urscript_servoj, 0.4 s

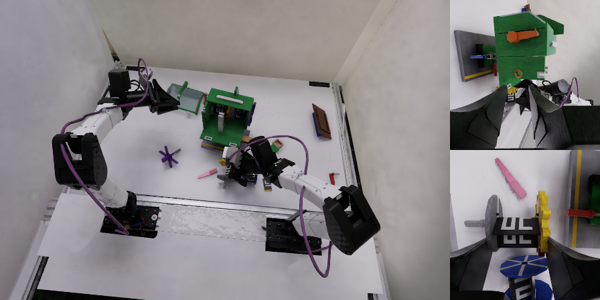R joints 38 73 33 -7 -29 -35, 200 -64 71, 16 75 -64, 99 -13 10, 69. L joints 4 91 64 -8 61 -44, 378 177 228, 47 -83 -28, -8 -36 93, 33. Camera -161 -50 922, 47 3 -88, 10 -99 2
servoj([0.6616, 1.2702, 0.5822, -0.1268, -0.5071, -0.6123]) # right
rq_move(54) # right
servoj([0.0694, 1.5887, 1.1179, -0.1425, 1.0608, -0.7729]) # left
rq_move(158) # left

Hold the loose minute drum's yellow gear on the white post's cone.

servoj([0.6613, 1.2726, 0.5833, -0.1307, -0.5102, -0.6087]) # right
rq_move(174) # right
rq_move(156) # left
